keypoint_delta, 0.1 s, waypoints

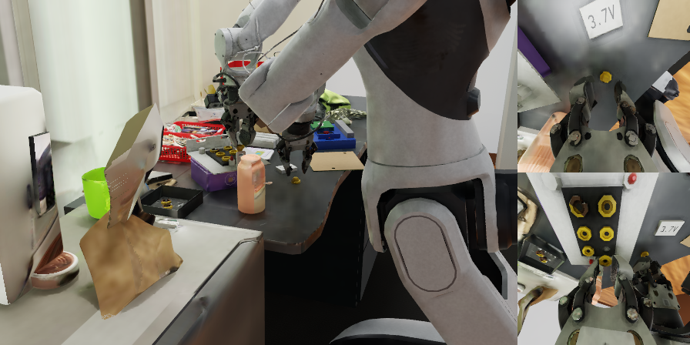R -51 436 1373, -1 100 -3, 89 3 45, 21. L 90 505 1369, -4 98 20, 99 0 16, 33. Camera 543, 0 35 94, 100 1 0

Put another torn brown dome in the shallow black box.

R498502499513501512493499502 L499500499506500502497501502
